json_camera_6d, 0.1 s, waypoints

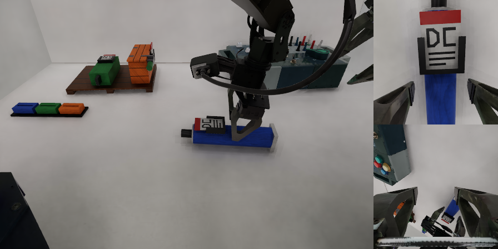R 307 -111 419, -32 44 84, 13 90 -42, 58. L 101 1 455, -15 78 61, 9 -60 80, 63. Camera 324, -1 -80 -60
{"right": {"position": [0.307, -0.111, 0.419], "rotation": [0.937, 0.027, 0.348, 0.130, 0.898, -0.420], "gripper": 0.058}, "left": {"position": [0.101, 0.001, 0.455], "rotation": [-0.985, -0.173, -0.017, 0.092, -0.599, 0.796], "gripper": 0.063}}

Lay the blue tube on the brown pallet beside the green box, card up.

{"right": {"position": [0.307, -0.111, 0.419], "rotation": [0.937, 0.029, 0.348, 0.128, 0.899, -0.419], "gripper": 0.058}, "left": {"position": [0.093, 0.015, 0.465], "rotation": [-0.983, -0.184, -0.023, 0.092, -0.591, 0.801], "gripper": 0.064}}
